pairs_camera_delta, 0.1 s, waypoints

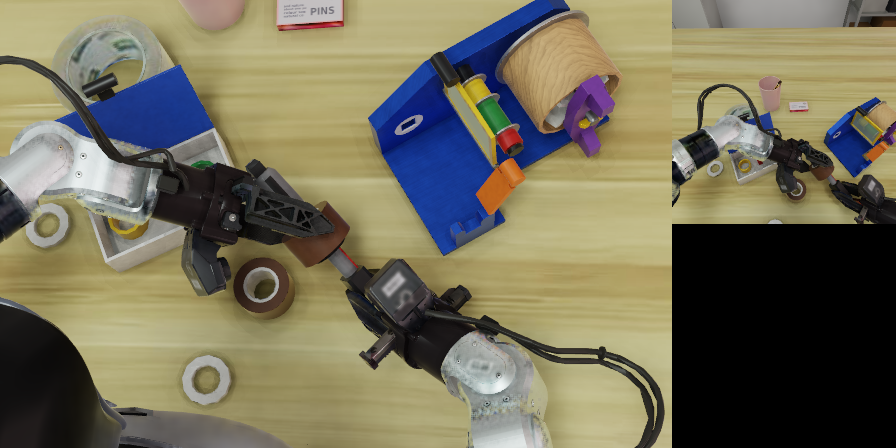R 25 55 849, -57 -39 72, -70 69 -18, 20. L -26 5 833, 90 25 35, 38 -9 -92, 67. Camera 877, -14 -30 -94

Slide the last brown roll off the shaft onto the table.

R: position x=+0 y=+0 z=+0 rotation rx=-0.3 ry=+0.4 rz=+0.1 grip=-20 | L: position x=-1 y=+0 z=+0 rotation rx=+0.6 ry=-0.7 rz=+0.1 grip=-12
